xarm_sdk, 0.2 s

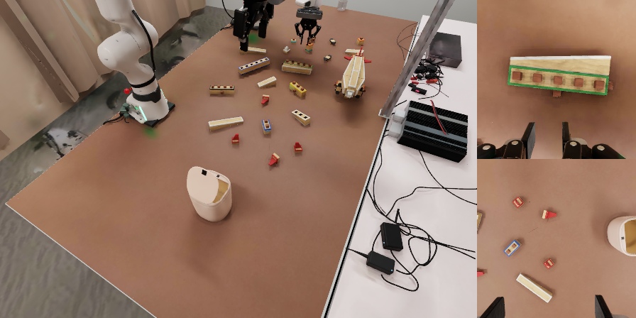R 545 -540 488, -3 -4 -100, -9 -99 4, 88. L 471 201 131, 2 -17 -99, -98 -21 2, 30. Camera 861 -1146 848, -33 52 -78, 87 50 -3
right.set_servo_cartesian([544.6, -539.7, 487.6, 177.6, 1.5, -5.5])
right.set_gripper_position(844)
left.set_servo_cartesian([471.5, 200.9, 131.4, 178.7, -9.7, -77.4])
left.set_gripper_position(291)

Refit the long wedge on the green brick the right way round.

left.set_servo_cartesian([469.1, 182.9, 83.2, 180.4, -10.1, -84.0])
left.set_gripper_position(289)
